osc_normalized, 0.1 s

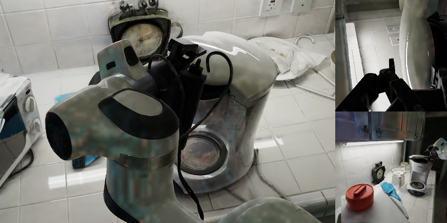R 406 -196 374, 60 -75 -27, -14 24 -96, 49. Camera -215 14 920, 67 -17 -72, -25 -97 0

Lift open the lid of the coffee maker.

[0.004, -0.082, 0.113, 0.144, 0.001, 0.022, -0.01]
